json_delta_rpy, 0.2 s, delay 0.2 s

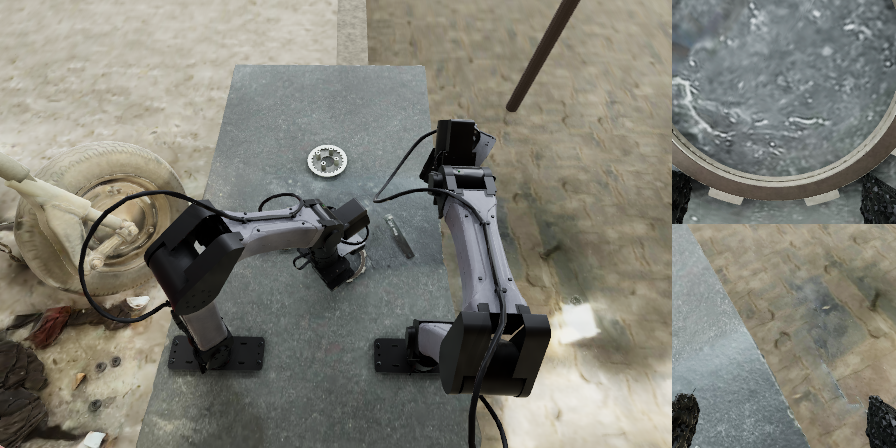R 331 -290 203, 58 -38 -72, -55 -84 0, 84. L 190 -11 13, 2 -2 -100, -77 -64 0, 83. Camera -129 -41 842, 47 1 -88, 1 -100 0

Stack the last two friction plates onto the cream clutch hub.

{"right": {"grip": 0.90}, "left": {"position": {"x": 0.3, "y": -0.5, "z": 0.0}, "grip": 0.89}}
